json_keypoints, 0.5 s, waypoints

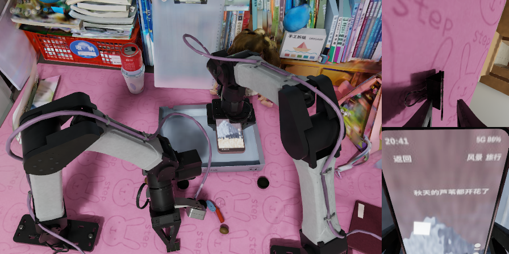R 348 -89 65, 1 -1 -100, 16 -99 1, 78. L 17 34 30, -67 -22 -71, -66 -26 70, 22. Camera -213 -49 834, 58 7 -81, 12 -99 0
{"right": {"points": [346.7, -88.3, 184.8, 340.8, -40.9, 64.4, 356.1, -137.2, 65.3]}, "left": {"points": [96.9, 59.9, 115.2, 2.6, 28.3, 44.8, 30.4, 39.5, 15.2]}}

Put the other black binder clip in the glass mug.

{"right": {"points": [342.9, -84.5, 154.9, 335.5, -41.6, 34.8, 350.2, -127.8, 34.9]}, "left": {"points": [100.0, 58.6, 115.8, 7.0, 25.3, 44.6, 35.0, 35.6, 15.4]}}
